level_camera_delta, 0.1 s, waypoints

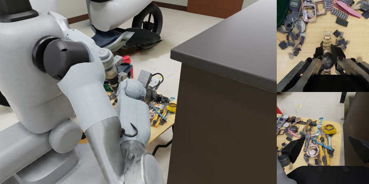R 100 595 829, 43 58 70, 84 2 -54, 92. L -96 704 981, 22 94 25, 76 0 -65, 18. Camera 752, 0 56 83, 100 0 0

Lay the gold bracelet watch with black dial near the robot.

L469503480500504501482
